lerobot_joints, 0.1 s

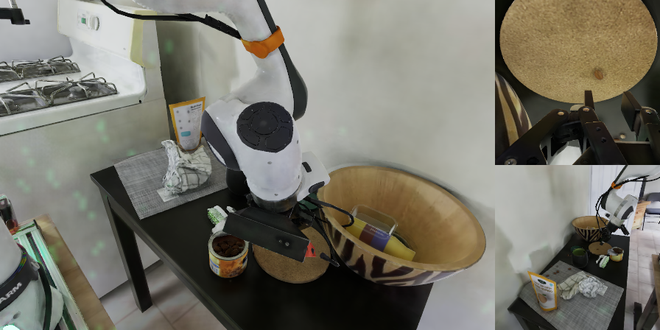R joints -18 13 -2 -142 84 162 -120, 475 -179 75, 44 15 -89, -33 94 0, 34. Camera 92 -423 513, 61 58 -54, 71 -70 5
{"j1.pos": -18.4, "j2.pos": 13.3, "j3.pos": -1.6, "j4.pos": -141.6, "j5.pos": 84.0, "j6.pos": 162.5, "j7.pos": -119.8, "grip.pos": 38}

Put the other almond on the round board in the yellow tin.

{"j1.pos": -18.9, "j2.pos": 17.1, "j3.pos": -1.4, "j4.pos": -139.0, "j5.pos": 88.9, "j6.pos": 161.3, "j7.pos": -126.2, "grip.pos": 38}
